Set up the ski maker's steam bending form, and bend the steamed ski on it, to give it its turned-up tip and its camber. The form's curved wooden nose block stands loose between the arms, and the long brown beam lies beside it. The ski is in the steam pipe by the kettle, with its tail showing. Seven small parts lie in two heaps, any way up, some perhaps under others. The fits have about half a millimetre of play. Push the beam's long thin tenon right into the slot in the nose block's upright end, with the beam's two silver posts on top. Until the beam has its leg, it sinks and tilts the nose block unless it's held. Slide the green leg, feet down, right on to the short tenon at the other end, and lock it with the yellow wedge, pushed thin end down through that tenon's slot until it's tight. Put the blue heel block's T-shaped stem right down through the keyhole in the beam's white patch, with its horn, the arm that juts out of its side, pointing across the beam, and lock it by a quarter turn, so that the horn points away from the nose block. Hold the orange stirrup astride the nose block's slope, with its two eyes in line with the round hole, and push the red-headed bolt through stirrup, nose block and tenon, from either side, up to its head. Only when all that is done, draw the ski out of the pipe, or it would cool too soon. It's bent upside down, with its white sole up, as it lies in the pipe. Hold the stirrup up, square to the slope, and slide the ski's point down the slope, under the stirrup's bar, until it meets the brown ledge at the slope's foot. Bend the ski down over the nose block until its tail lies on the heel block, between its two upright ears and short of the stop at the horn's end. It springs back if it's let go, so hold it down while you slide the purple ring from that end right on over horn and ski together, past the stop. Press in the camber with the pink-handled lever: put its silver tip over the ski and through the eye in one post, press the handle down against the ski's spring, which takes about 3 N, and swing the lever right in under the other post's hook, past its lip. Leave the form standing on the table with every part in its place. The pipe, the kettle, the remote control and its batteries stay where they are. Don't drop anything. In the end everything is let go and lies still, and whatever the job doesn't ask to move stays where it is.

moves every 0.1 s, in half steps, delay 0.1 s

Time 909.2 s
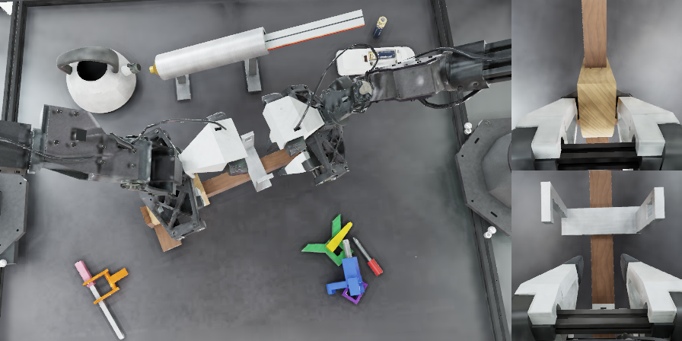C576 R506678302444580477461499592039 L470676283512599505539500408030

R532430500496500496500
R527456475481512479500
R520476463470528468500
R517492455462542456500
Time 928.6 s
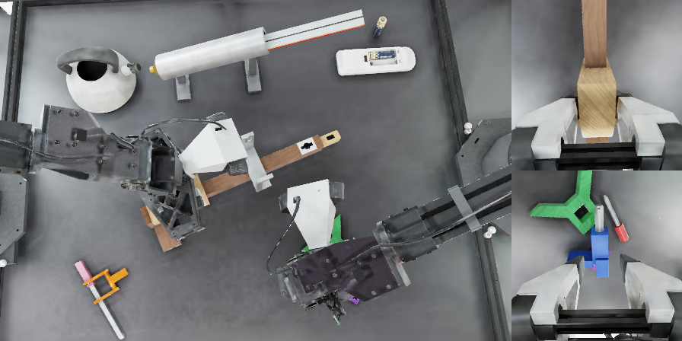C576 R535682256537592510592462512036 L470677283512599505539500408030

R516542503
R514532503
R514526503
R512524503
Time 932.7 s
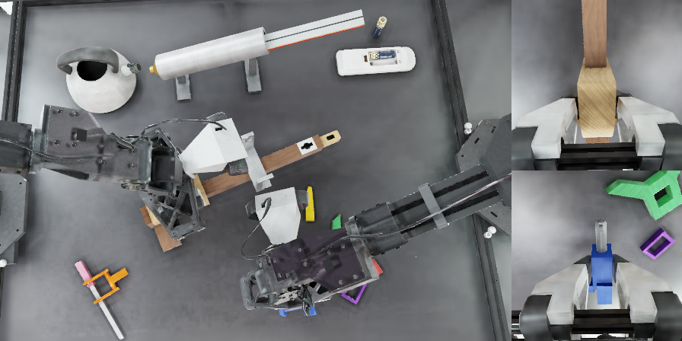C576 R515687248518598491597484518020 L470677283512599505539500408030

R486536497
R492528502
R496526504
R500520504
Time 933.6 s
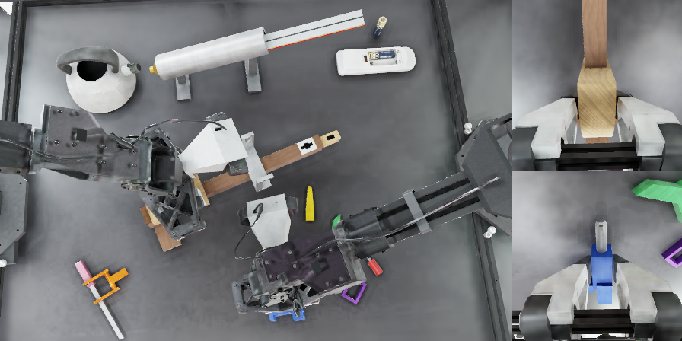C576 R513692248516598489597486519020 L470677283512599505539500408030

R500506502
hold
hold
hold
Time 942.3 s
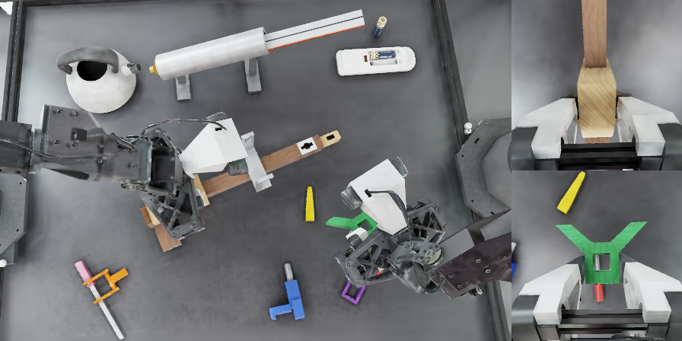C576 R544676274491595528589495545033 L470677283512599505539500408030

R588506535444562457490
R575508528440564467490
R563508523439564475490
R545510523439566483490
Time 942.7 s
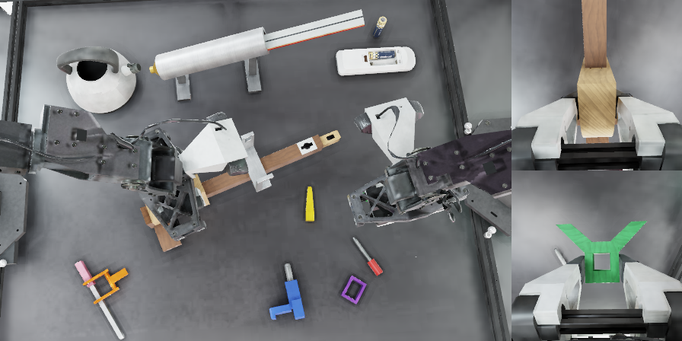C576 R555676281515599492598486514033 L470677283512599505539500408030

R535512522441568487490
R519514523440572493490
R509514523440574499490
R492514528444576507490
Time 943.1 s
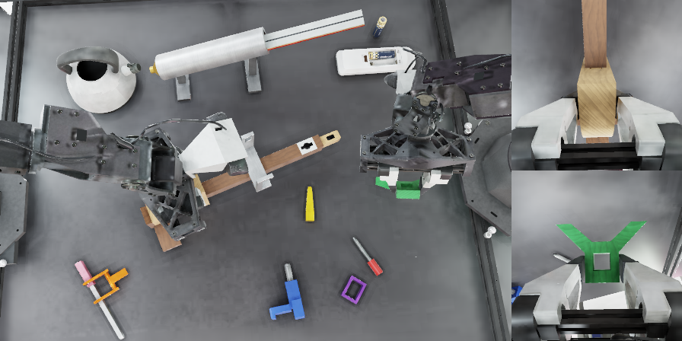C576 R559677287507589454597483481033 L470677283512599505539500408030

R480516531447576513490
R468518538453580521490
R461520546461584526490
R457522558470586528490
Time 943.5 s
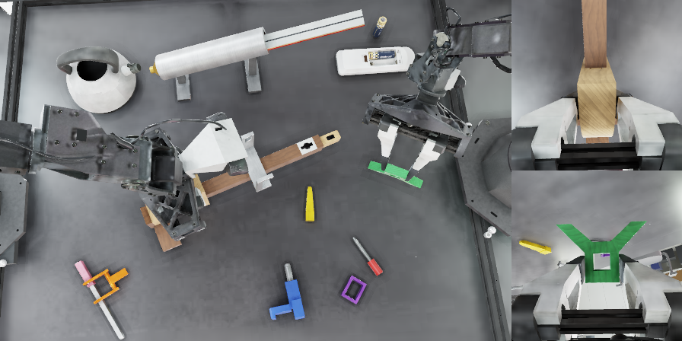C576 R554679295470572437582486444033 L470677283512599505539500408030

R452524567476586531490
R442528577492578532490
R433532584504574530490
R443528561505554518490
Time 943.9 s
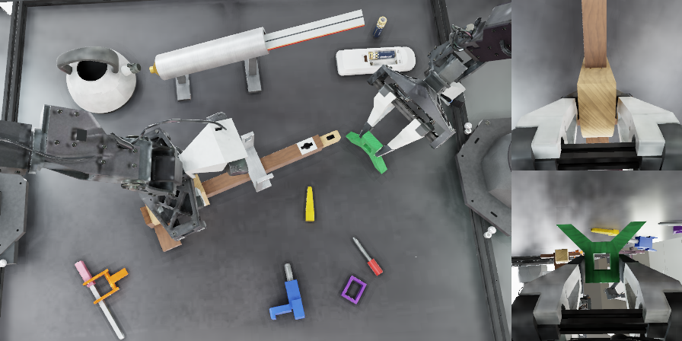C576 R543683308430558458552501415033 L470677283512599505539500408030

R460526538500538506490
R481520511496520500490
R494516498494508498490
R502512492494504498490
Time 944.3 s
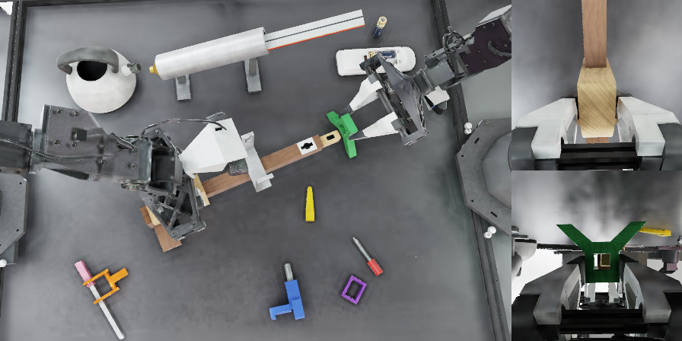C576 R537685314422555470539505408033 L470677283512599505539500408030

R504512492494504498490
R506510492494502498490
R507512490492502496490
R506508492494502496490
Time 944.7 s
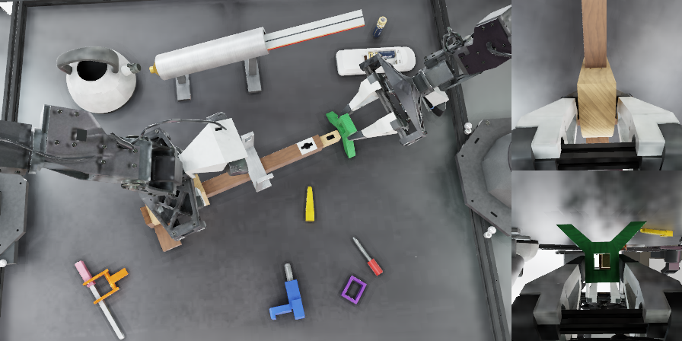C576 R538685313422555470538505408033 L470677283512599505539500408030

R504506494
R502502496
R500502498
hold
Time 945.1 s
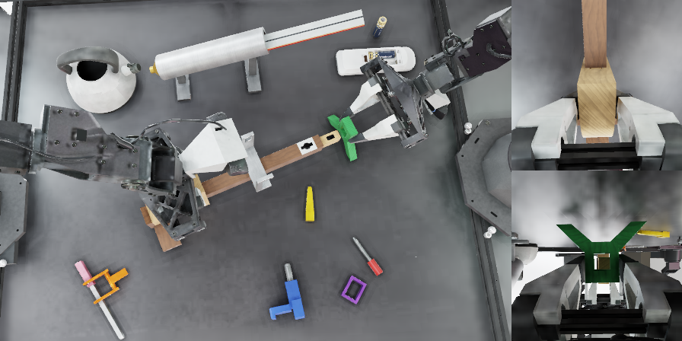C576 R538686313423556470538503407033 L470677283512599505539500408030

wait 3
R496494496
R495490490502498502490
R493490490
R490494495
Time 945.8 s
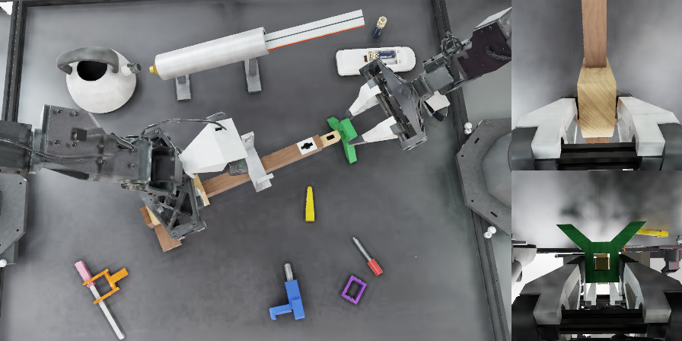C576 R537686311423556469538502408033 L470677283512599505539500408030

R492496500
R492494502502502500490
R494496504
R494494504
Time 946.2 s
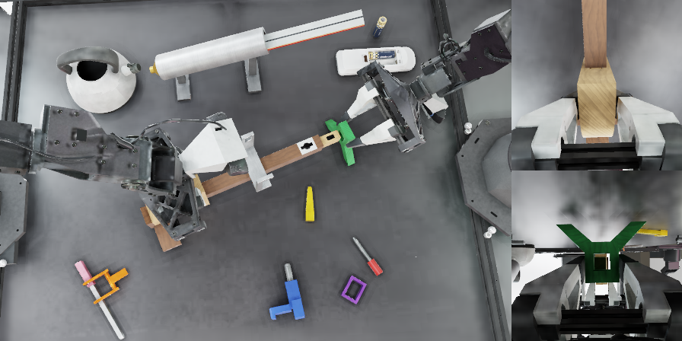C576 R537686310423556469538501407033 L470677283512599505539500408030

R496494506
R496494506
R496492506
R496492506
R496494506
R498496504
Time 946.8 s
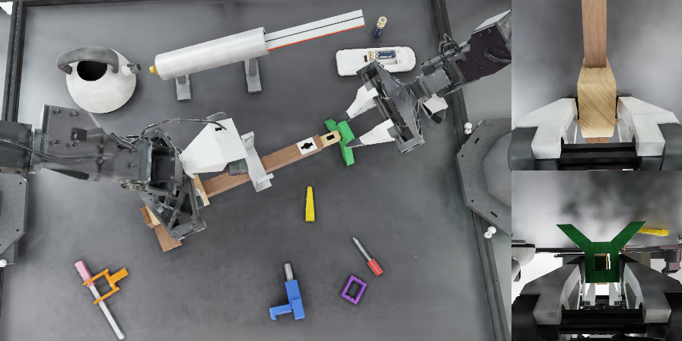C576 R536685311423556470538502407033 L470677283512599505539500408030

R498498504
R498498504
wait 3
R498500498
R496500498
R494500496
R492500494500498500490
R492500496
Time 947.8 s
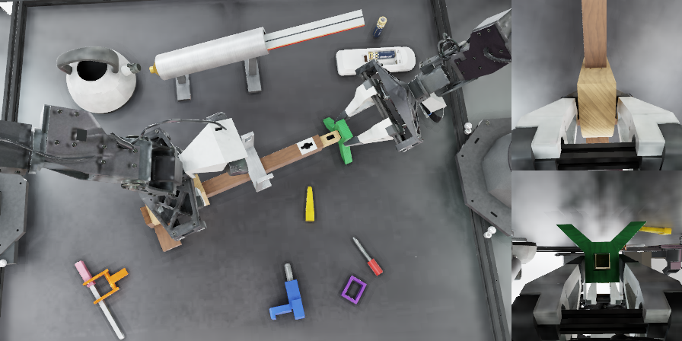C576 R535685311422556470538503407033 L470677283512599505539500408030

R492500498
R496502498
R496502498
hold
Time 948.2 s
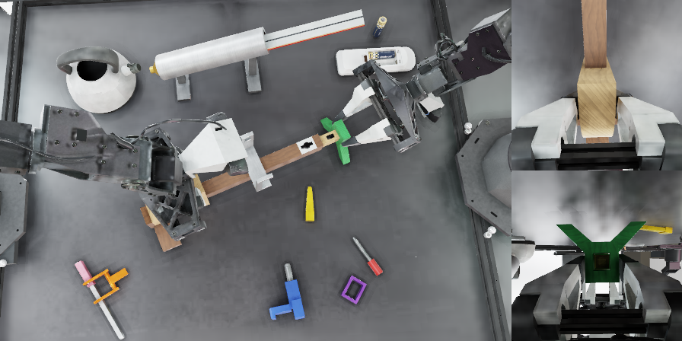C576 R534684311422556470538504408033 L470677283512599505539500408030

R498502496
R500502498
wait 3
R488502491498500500506
R477502483
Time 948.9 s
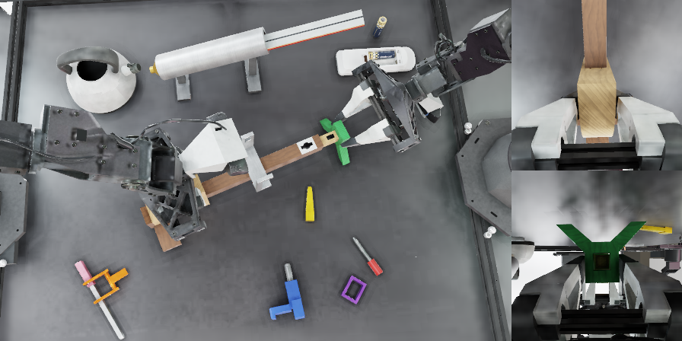C576 R534685310423556470538503408033 L470677283512599505539500408030

R471500480498500502500
R471498486
R476498493498502502500
R478498495
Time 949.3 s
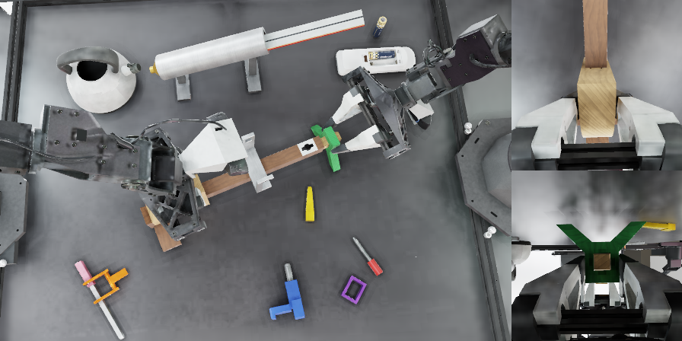C576 R529685307422555469538501407034 L470677283512599505539500408030

R484500497500504500500
R488498499
R494498502
R496498502
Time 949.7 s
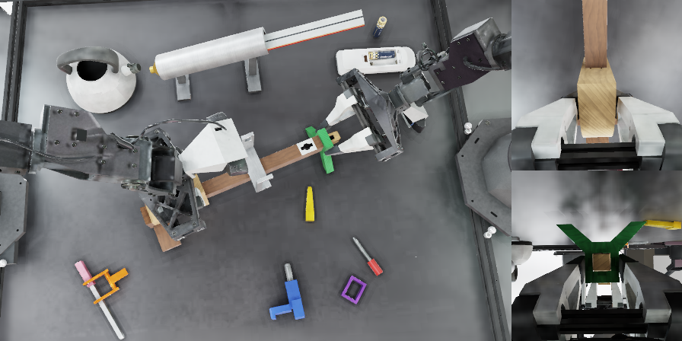C576 R527685307422555470536501407034 L470677283511599505539500408030

R496496502
R496498500
R496498498
R496498500
R496496500
R496496500
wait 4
R498498498
hold
hold
R498498498500500502517
R498498498500500502516
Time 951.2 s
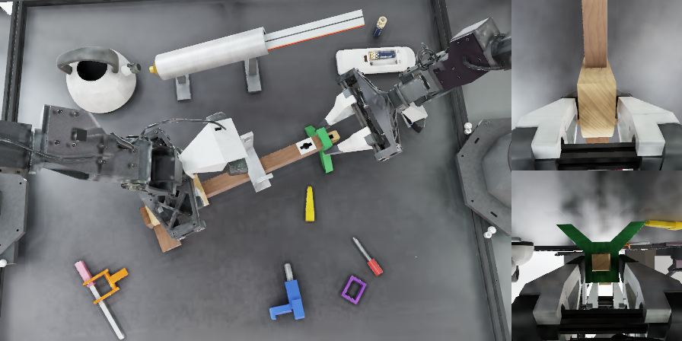C576 R526685307421554471536501407039 L470677283512599505539500408030

R502500498498500500510
R506504502
R506504502
R504502502
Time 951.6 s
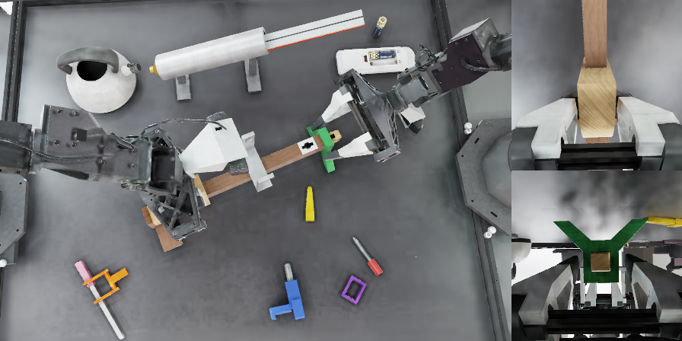C576 R526684307421554470537502407048 L470676283512599505539500408030

R519486519502504500500
R534470534504508500500
R543458524502504498500 L496510500
R544452504500496496500 L496520500
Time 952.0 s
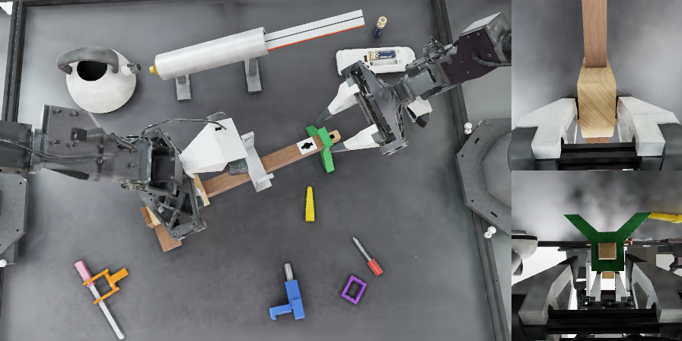C576 R530680311421554473534502406048 L470677283512599505539500408030

R530470494 L496522498
R518488495 L492522498
R508500496 L496516500502500500490
R506500496 L496514500
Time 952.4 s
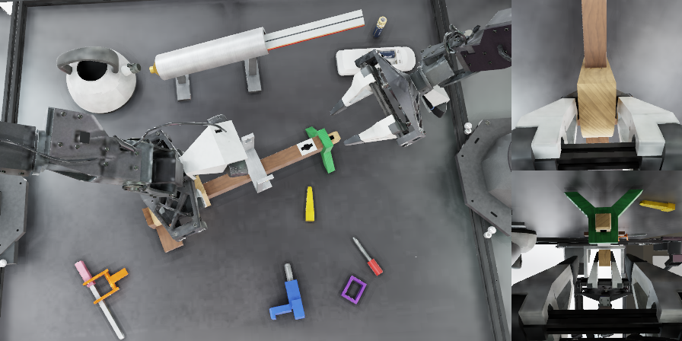C576 R533676310422555470537502407048 L470679283513599505539500408030

R504500498 L498510500
R504500498 L496508498
L496508498500500500523
L496508498500500500523
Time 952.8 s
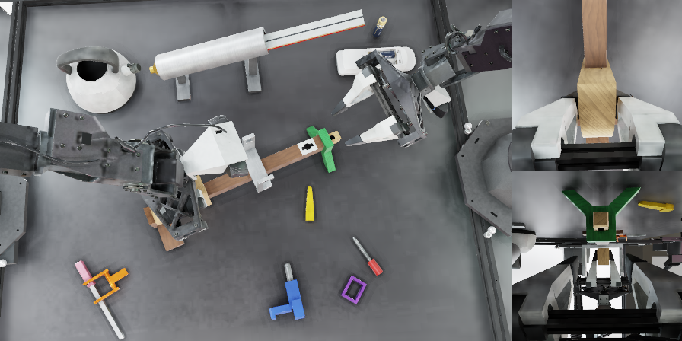C576 R534676310422555470537502407048 L471680283513599506539500408036

L494506498500500502515
L492506498
L494504498
L496504498
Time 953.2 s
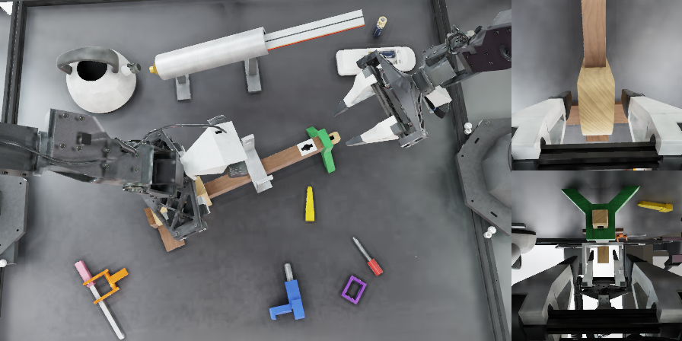C576 R534676310422555471536502407048 L470680283513599506539500408051

L496502498
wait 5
R501498454491470487500 L505458490500502496500
R501496410481440475500 L507416478500506492500
R506496392486422465500 L501408484513504491500
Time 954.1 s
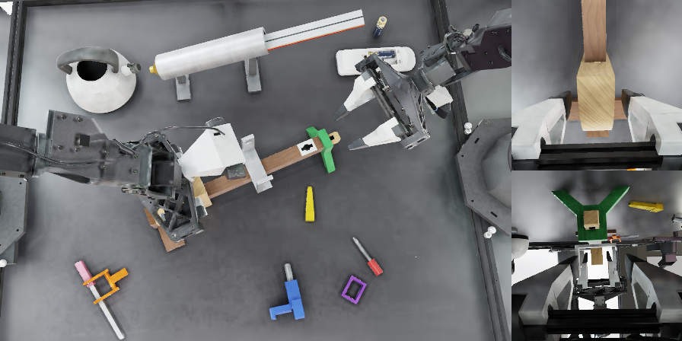C576 R535676304431558457548492413048 L469676282512599506538501407051

R518500395496416458500 L492420496527500491500
R521504409512418457500 L488444505545496486500
R522508419522420457500 L491454510557496479500
R514512431538426460500 L494460508568502464505
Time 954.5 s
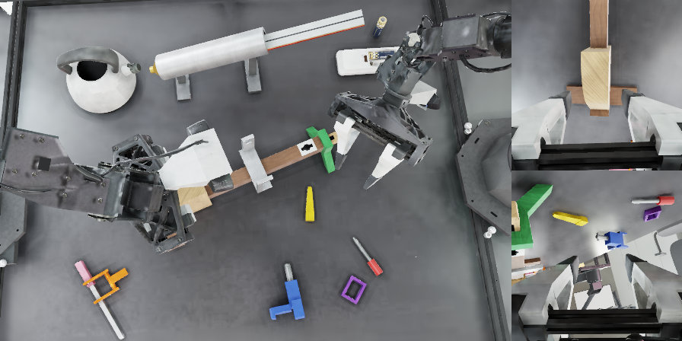C576 R538676287477572435579475444048 L467667281518594528543519411051

R507516438548430463500 L496458508575506452505
R495516446558436471496 L500454506568516438500
R487514453561440477500 L504452506560526429500
R472512460565444484500 L503450516544532424500
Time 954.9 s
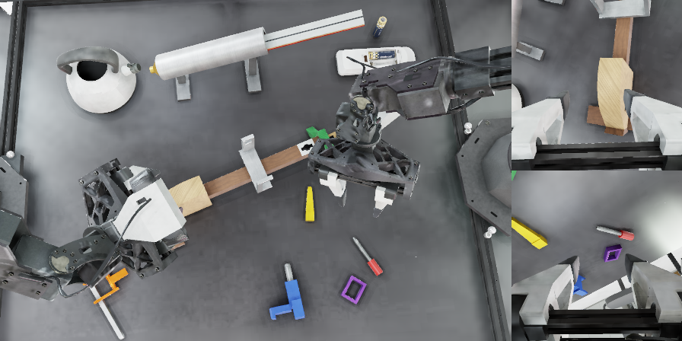C576 R539678276516590460590470468046 L465662281547565560551536421055

R464510468567446488500 L501452520532534424500
R453510473572450496500 L497456514514538429506
R447510477576452502500 L494460506504544432506
R443512481579458512500 L497470490491544445505
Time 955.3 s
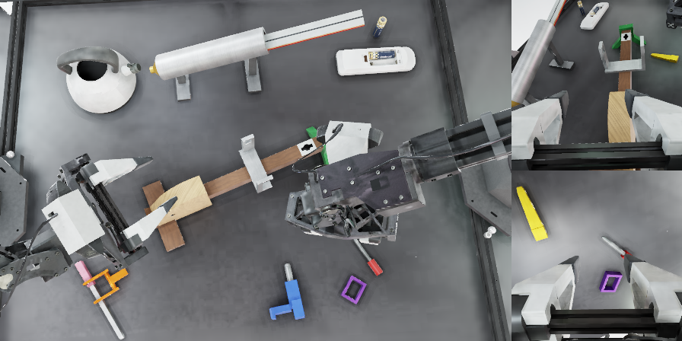C576 R534681270528596508595473483046 L464656284581529551548518414061

R441514481583464521500 L499480480484542459500
R443506487575472528500 L503484478486532471500
R444496495564476532500 L503484478491524479500
R452488503544484528500 L503488488497514488500
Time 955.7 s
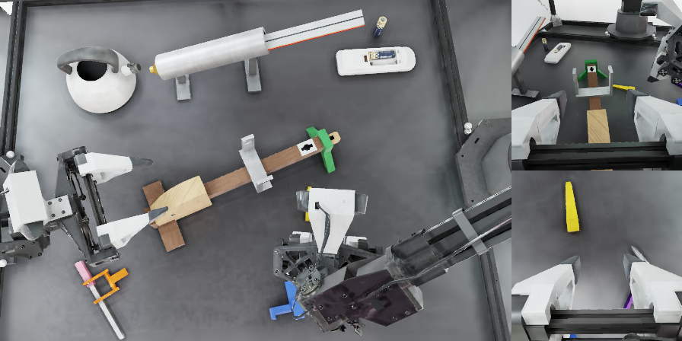C576 R526684267512584553599491491046 L464653280594514531531499405062

R460484506531488522500 L500494498500506494500
R474486505517494513500 L500498506
R482490499508496508500 L500498506
R488490495502496506500 L500498506
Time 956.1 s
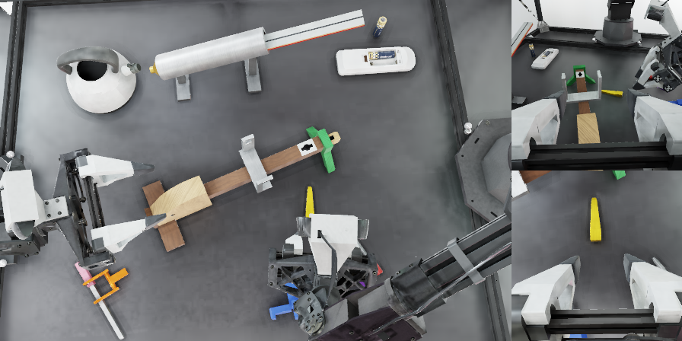C576 R523684269504576564600500494045 L464652279595512527528498404062

R488490493500496506500 L500498508
R488492493 L500500506
R490492493 L500500504
R490492493
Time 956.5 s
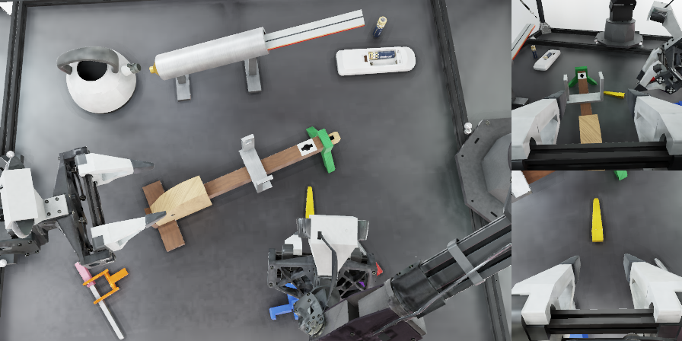C576 R522684269503576565600501495045 L464652279595512528528498404062

R494494498
R496494498
R498494498
R498496498
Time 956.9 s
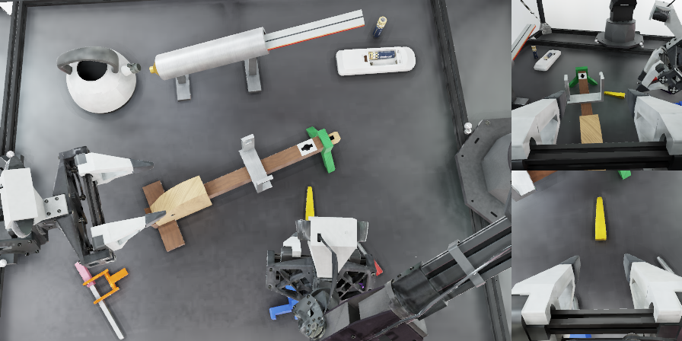C576 R522683268501577564600502496045 L464652280595512528529499404062

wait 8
R508530533502502496495
R513562563504500494495
R510570567504500494500
R505564556502500496500
R504548536
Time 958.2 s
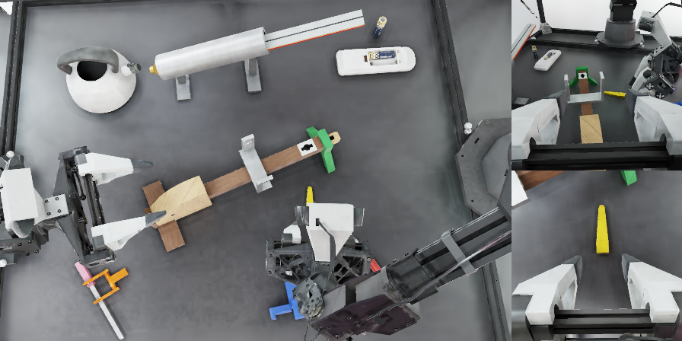C576 R521691275500577564600503497041 L464652280595512528529499404062

R505538522500500498500
R507526516
R511522515502500494500
R511518517504500494500
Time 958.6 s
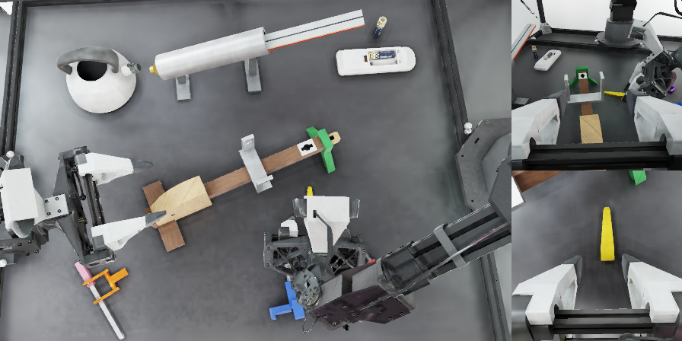C576 R521693276498578563600505498041 L464652280595512528529499404062

R511516515504502494500
R511516513504502494500
R511516513504502492500
R509514513502502494500
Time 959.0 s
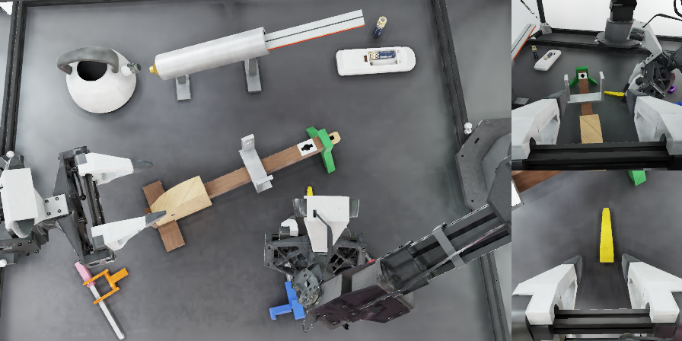C576 R521694277499577564600503498041 L464652280595512528529499404062

R506508508
R504504504
R504502502
R502502500
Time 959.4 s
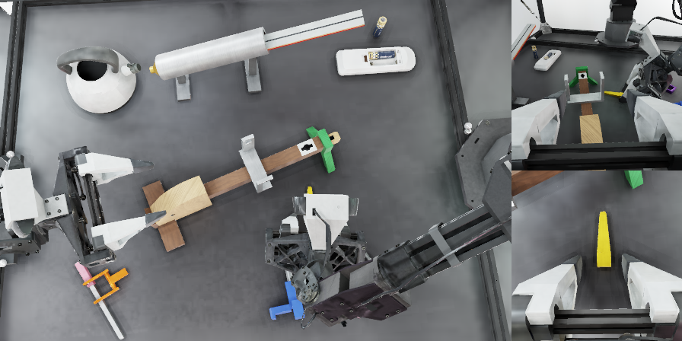C576 R522695278500576565600503497041 L464652280595512528529499404062

R500502500500500500460
R500502500500500500460
R500502498500500500473
R500502498500500500487
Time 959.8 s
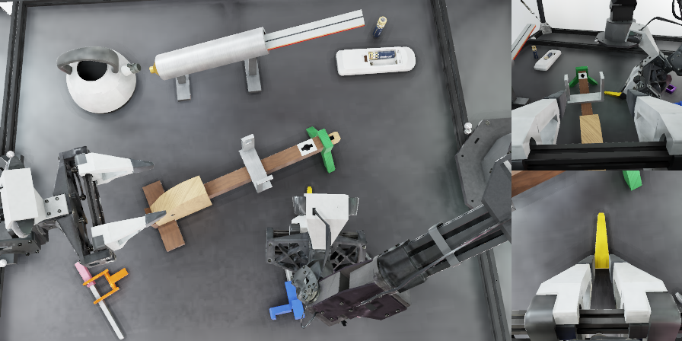C576 R522695279501576565600502497014 L464652280595512528529499404062

R500502498500500500487
R500502500500500500487
R494476494498500504490
R489450487496500508490
R491428489496500506490
R494408492500498504490
R496422494500498502490
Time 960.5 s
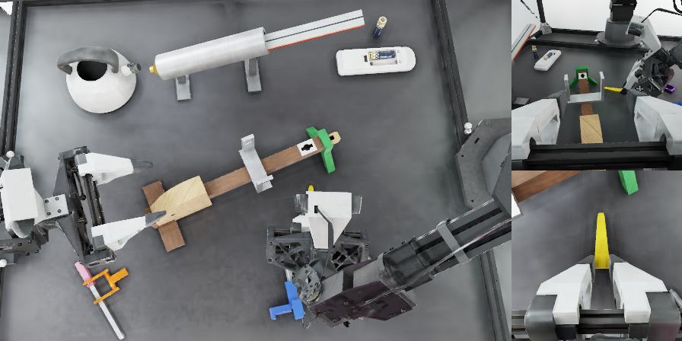C576 R522688278501576565600501496014 L464652280595512528529499404062

R498440494500500500490
R494460494
R492470494
R490476493498498506490
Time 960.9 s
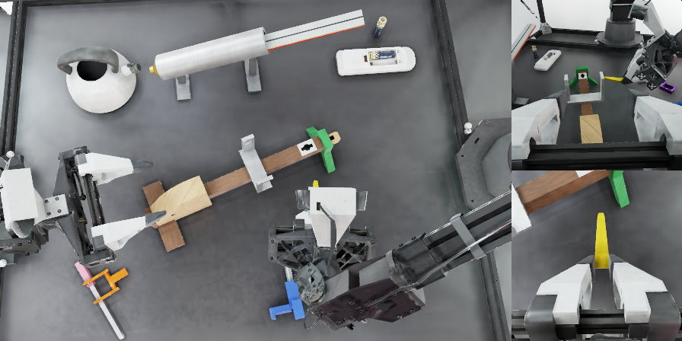C576 R523683278503575566600499496014 L464652280595512528529499404062

R490478493498498506490
R490478493498498506490
R490478493498498506490
R492482494
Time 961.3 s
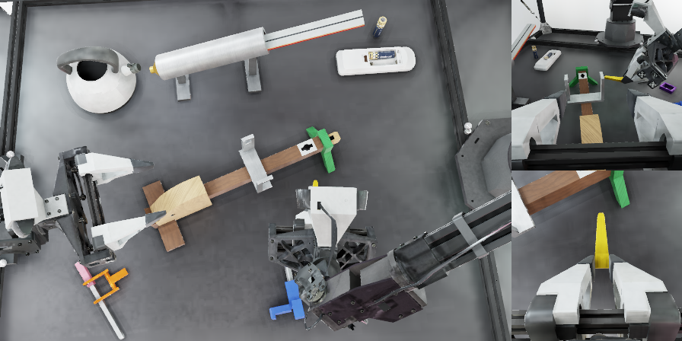C576 R523682278502576565600500496014 L464652280595512528529499404062

R496490496
R498494498
hold
hold
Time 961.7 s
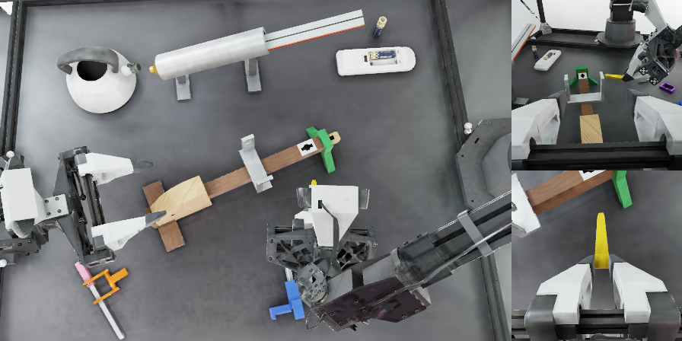C576 R522680278501576565600502496014 L464652280595512528529499404062

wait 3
R507494516471518508490
R514488533445536519490
R514488539428548528490
R512496535426550530490
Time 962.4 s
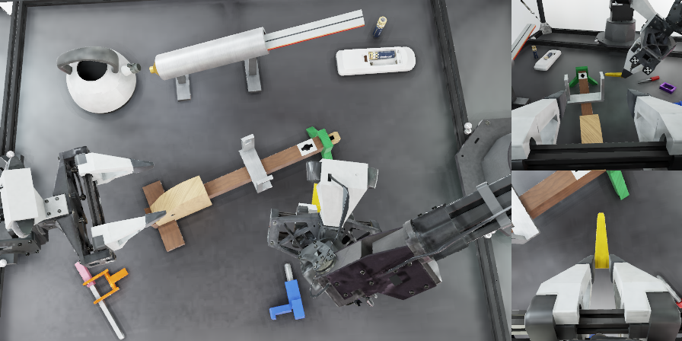C576 R523677281500591542598509480014 L464652280595512528529499404062

R513502519430552532490
R511506511434554534490
R509504513438558537490
R507502514440560537490
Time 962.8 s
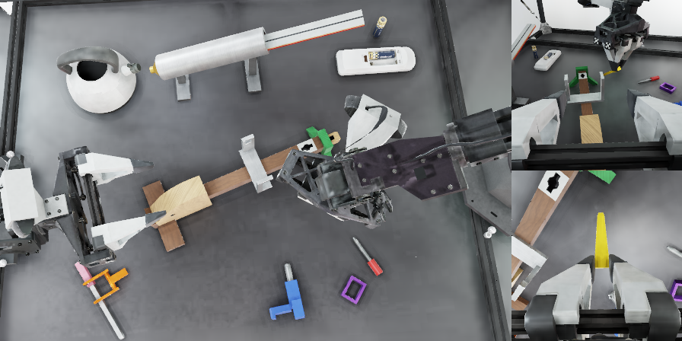C576 R524676284486599504583514446014 L464652280595512528529499404062

R505500516446564539490
R503498514450566541490
R501490510456566544490
R503488510460568544490
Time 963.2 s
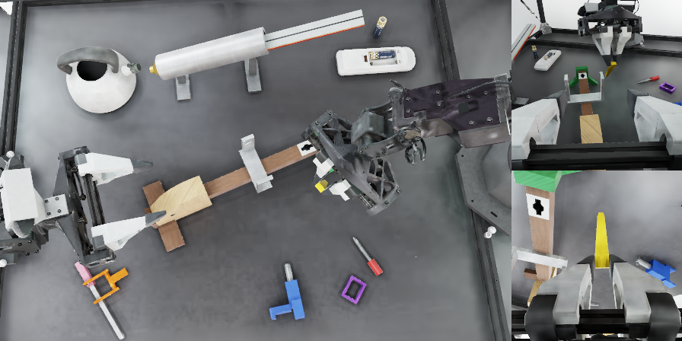C576 R525673286458589484554510417014 L464652280595512528529499404062

R503482514466570544490
R505478518470572544490
R502466532473576545490
R500460540475578545490
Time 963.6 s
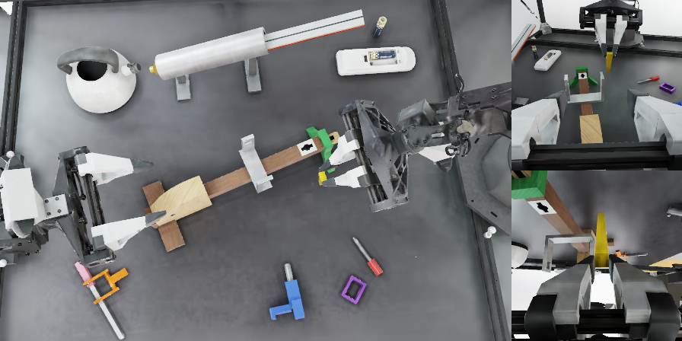C576 R524666289428569493513502401014 L464652280595512528529499404062

R494464542482570537490
R500484538487558517490
R504492544483568511490
R515506553480584503490
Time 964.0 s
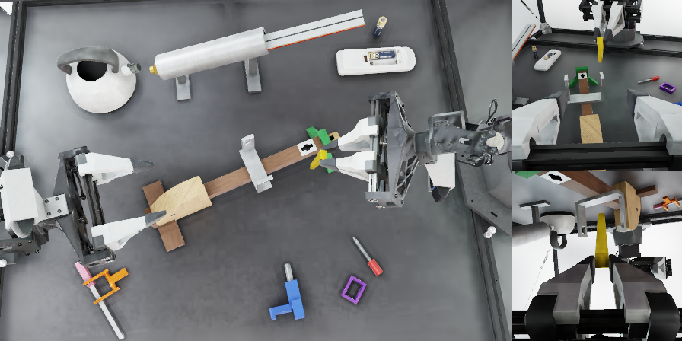C576 R523658294417554515476492403013 L464652280595512528529499404062

R523512559484594497490
R531524562487598483490
R537530564487600475490
R545542553488588469490
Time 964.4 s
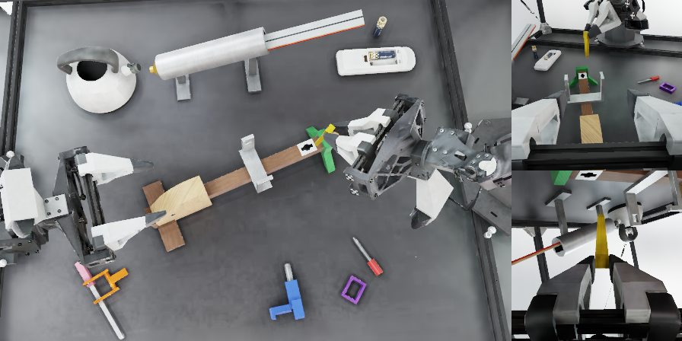C576 R526658304438559552428484432014 L464652280595512528529499404062

R550552539490578465490
R533552520491550475490
R517546511495528488490
R508532506498514496490
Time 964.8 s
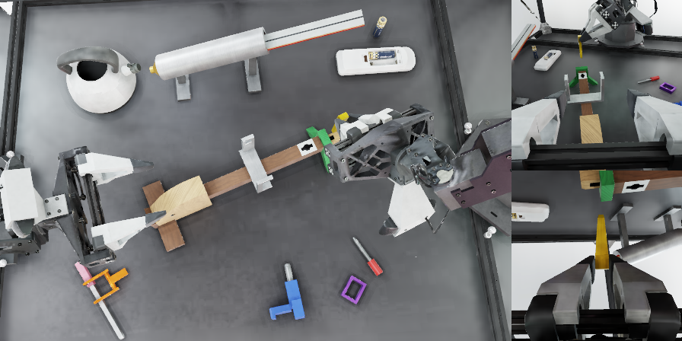C576 R530664308465569563409491459014 L464652280595512528529499404062

R504522506500508496490
R506516506502504494490
R506516506502504494490
R506516508502504494490
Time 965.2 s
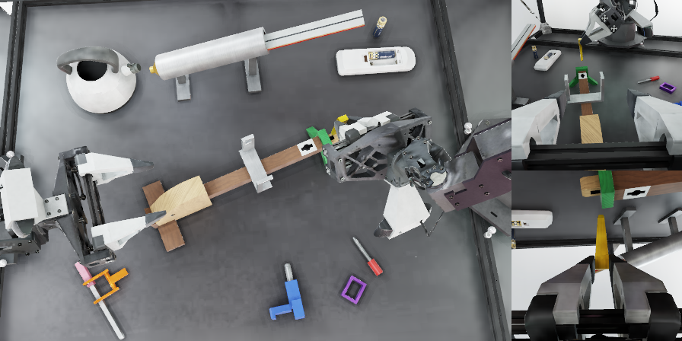C576 R530665308466569564408490461014 L464652280595512528529499404062

R506516508502506494490
R504510506
R504506504
R502504502
